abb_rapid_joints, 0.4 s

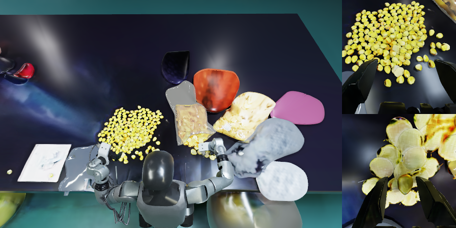R joints -48 -59 34 24 -16 -1 72, 301 -264 17, 11 10 -99, 99 7 12, 39. L joints -5 49 54 -42 1 85 -82, 222 288 171, 76 -28 -59, -34 -94 1, 82. Camera -124 -47 1127, 53 3 -85, 5 -100 -1
T_ROB_R: MoveAbsJ [-47.7,-58.6,33.8,24.3,-16.0,-1.3,72.4], vmax, fine, tool0;
T_ROB_R: g_MoveTo 39.3;
T_ROB_L: MoveAbsJ [-5.1,49.3,53.9,-41.8,1.1,84.8,-82.5], vmax, fine, tool0;
T_ROB_L: g_MoveTo 81.8;

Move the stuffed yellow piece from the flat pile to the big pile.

T_ROB_R: MoveAbsJ [-47.6,-58.7,33.8,24.4,-16.1,-1.4,71.9], vmax, fine, tool0;
T_ROB_R: g_MoveTo 7.8;
